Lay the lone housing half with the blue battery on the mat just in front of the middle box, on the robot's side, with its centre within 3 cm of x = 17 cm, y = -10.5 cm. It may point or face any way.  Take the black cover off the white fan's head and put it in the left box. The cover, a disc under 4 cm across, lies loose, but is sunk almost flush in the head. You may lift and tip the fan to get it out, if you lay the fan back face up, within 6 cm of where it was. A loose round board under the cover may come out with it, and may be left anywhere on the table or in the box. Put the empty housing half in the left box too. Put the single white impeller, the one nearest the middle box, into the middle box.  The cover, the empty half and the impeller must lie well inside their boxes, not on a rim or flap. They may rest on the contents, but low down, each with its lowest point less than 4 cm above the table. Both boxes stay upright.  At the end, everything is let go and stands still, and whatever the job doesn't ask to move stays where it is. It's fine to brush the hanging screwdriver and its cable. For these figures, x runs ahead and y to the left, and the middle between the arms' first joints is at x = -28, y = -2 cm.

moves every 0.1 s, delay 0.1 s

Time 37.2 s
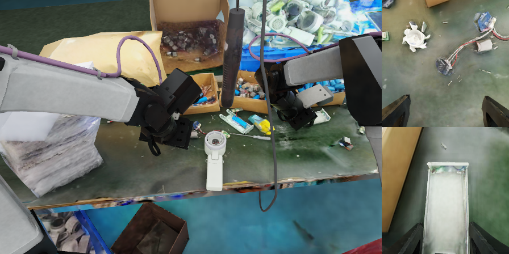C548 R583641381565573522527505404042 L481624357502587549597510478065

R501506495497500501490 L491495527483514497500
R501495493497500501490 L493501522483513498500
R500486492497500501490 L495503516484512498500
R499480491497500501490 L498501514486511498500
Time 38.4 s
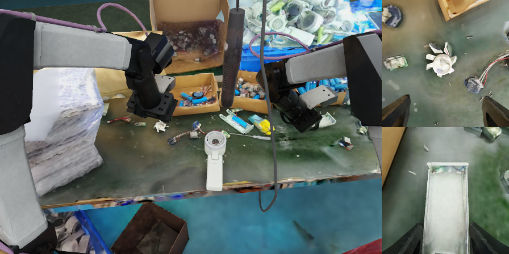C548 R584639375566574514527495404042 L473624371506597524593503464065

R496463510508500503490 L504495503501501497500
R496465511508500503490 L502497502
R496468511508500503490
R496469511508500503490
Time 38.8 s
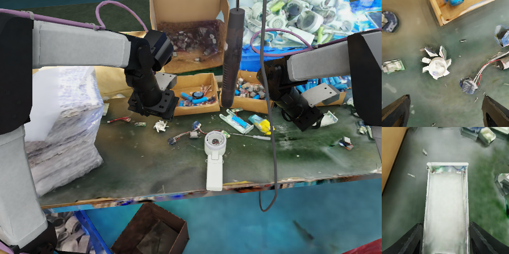C548 R584637374566574514527494404042 L474623372509597524593501463065

R496469512508500503490
R495469512508500503490
R496472511508500503490
R497479509506500502490
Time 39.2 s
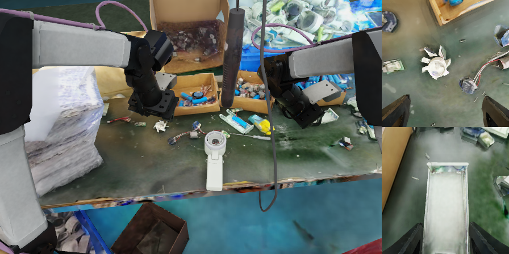C548 R583633376565574516527498404042 L474623372509597524593500462065

R498491504503500501490
hold
R500505499
R500505499
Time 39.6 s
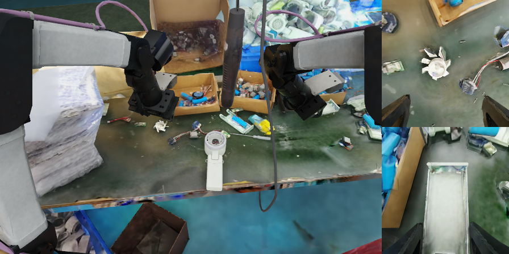C548 R583628378564574520527503404042 L475623372509597524593500462065

R500505499
R500505499
R500504499
R500504499
R500504499
R500504499
R500504499
R500504499
R500504499
R500504499
R500504499
R500503499
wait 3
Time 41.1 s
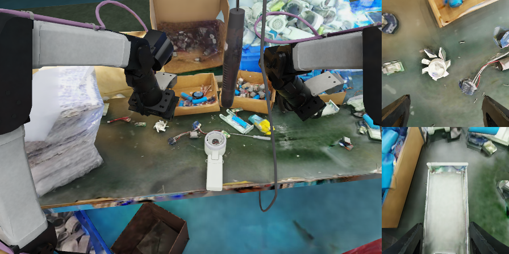C548 R583629377564574519527502404042 L475623372509597524593500463065

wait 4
R492495500500493501490
R484489500500486502490
R475482500501479502490
R469468506504474504490
R467460513507472505490
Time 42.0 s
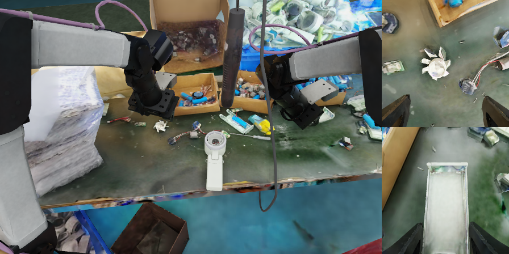C548 R579632374562575522538496408042 L475623372509597524593500463065

R468460516508471506490
R470466516506471505490
R470470515505470505490
R469471516505469505490
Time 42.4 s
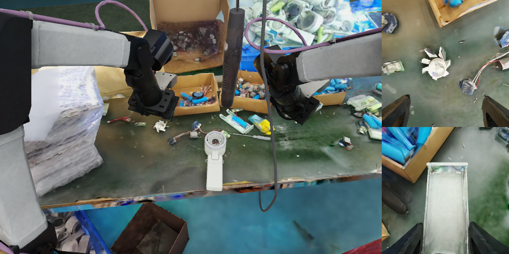C548 R571625374550577539561500421042 L474623372509597524593500463065

R468470517506469506490
R468469518507469506490
R467468519507469506490
R463468522507468506490
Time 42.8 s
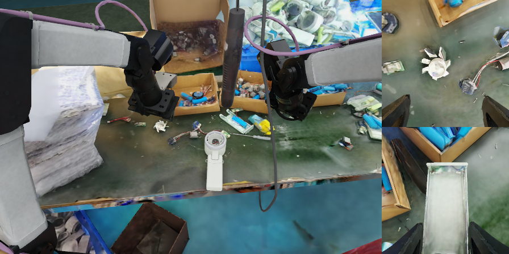C548 R564622376535580550580502441042 L474623372509597524593500463065

R458467524507468506490
R456467527507468506490
R455465530508468507490
R456464537509467507490
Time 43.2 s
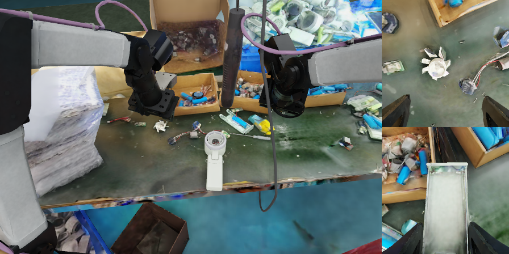C548 R555621379517582555594504465042 L474623372509597524593500463065

R458468540509467507490
R461478541508468507490
R464486539506468506490
R465488538506468506490
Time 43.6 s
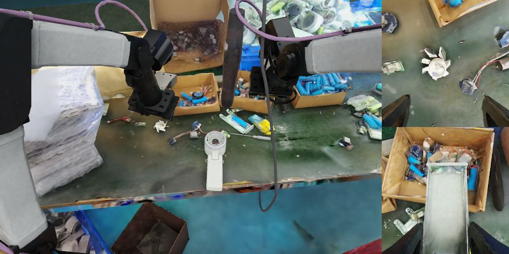C548 R544616388495581559599511494042 L474623372509597524593500463065

R464485536506468506490
R460483533507467506490
R458484528506467506490
R458486522506467506490
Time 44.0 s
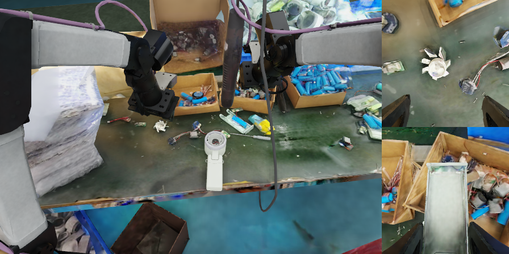C548 R535617399476579556597514521042 L474623372509597524593500463065

R460489517506468506490
R461490513506468506490
R462489511507468507490
R461488509508468507490
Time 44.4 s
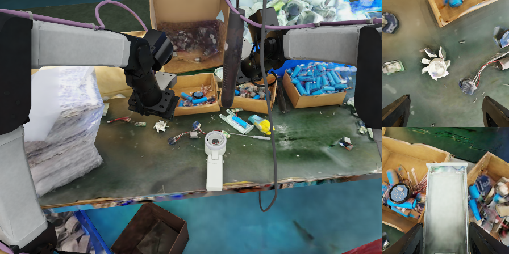C548 R525619404458577548586517547042 L474623372509597524593500463065

R460488507508468508490
R470487504507476507490
R471487501507477506490
R472488498506479506490
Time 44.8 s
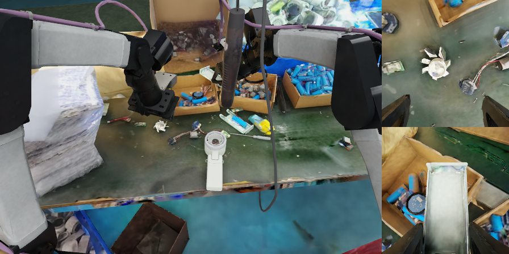C548 R516620407445573540572518567042 L474623372509597524593500463065

R470486501506479506490
R473487499505482506490
R476488497504484506490
R480489495504486505490
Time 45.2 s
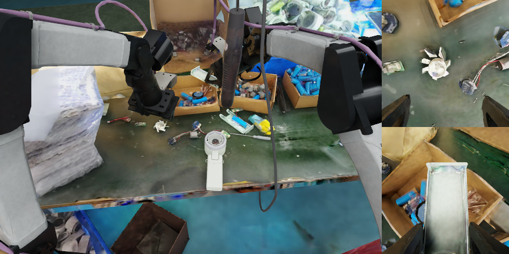C548 R510620408438571533561517577042 L474623372509597524593500463065

R481488497504487505490
R482488498504488505490
R481488498504488506490
R482489497504489506490
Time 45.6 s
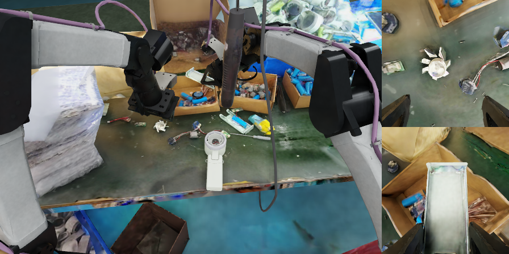C548 R507620408435570529554517582042 L474623372509597524593500463065

R485489496503490505490
R488488497503492505490
R490486498503494505490
R491486498503495505490
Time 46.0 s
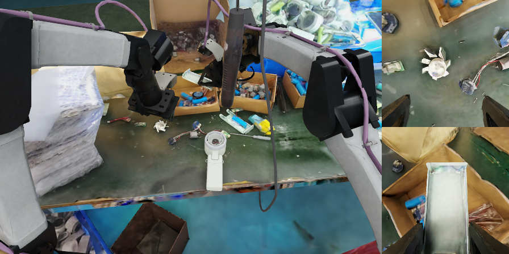C548 R505621408433569526550517585042 L474623372509597524593500463065

R491486499503495505490
R491486499503495505490
R492487499503496504490
R494491499502497503490
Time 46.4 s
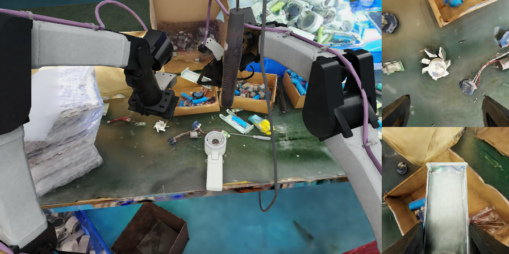C548 R504619407431568525547517586042 L474623372509597524593500463065

R497496500
R499496501
R500498502
hold
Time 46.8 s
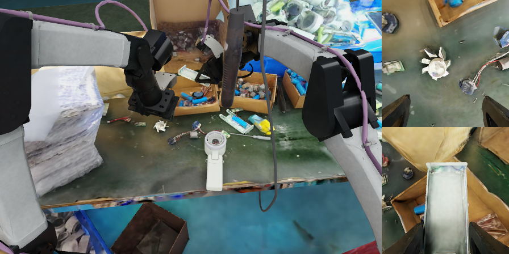C548 R502617407428566524545517588042 L474623372509597524593500463065

R501502501
R502502501
R501502500
R502502500
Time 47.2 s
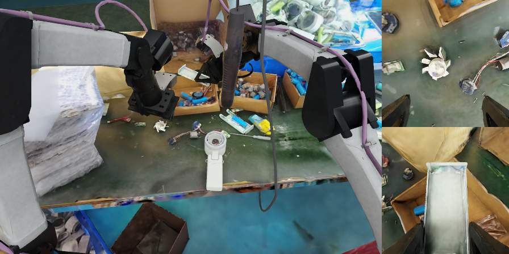C548 R502617407428565524545516588042 L474623372509597524593500463065

R502502500
R502502500
R501502500
R501502500
R501502500
R501502500
R501502500
R501502500
R501502500
R501502500
R499508502499501499507 L497513507
R496514503 L494525515
R495514504 L493529517
R493514505 L495540513
R490510506 L499544508
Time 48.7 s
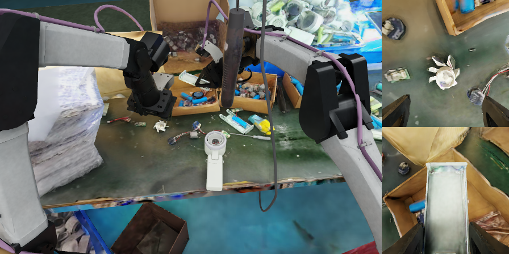C548 R502623407429567523545518587042 L472627376509596525593501464065

R489505506503500501500 L502538505
R490503506503500501500 L503531505
R492502506504500502500 L502523505
R493500507504501502500 L502521505
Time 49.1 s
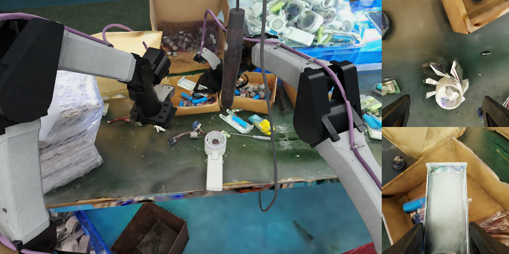C548 R501628407430568521545519587042 L472637376509597524593501464065

R494498506504501502500 L501518503
R495495505503501501500 L500516501
R495493504503501501500 L500512500
R495492504 L500511500
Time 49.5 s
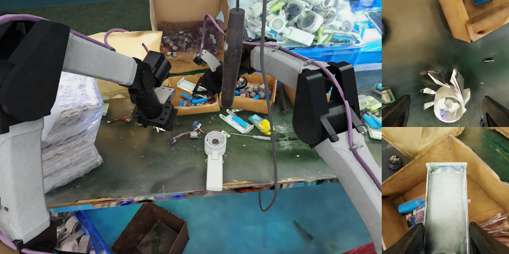C548 R500630408429567522545518588042 L472639377509596526593501463065

R495493504 L500511499
R495493503 L500511499498501501495
R495493503 L499510498498501501495
R497494502 L499506499498501500495
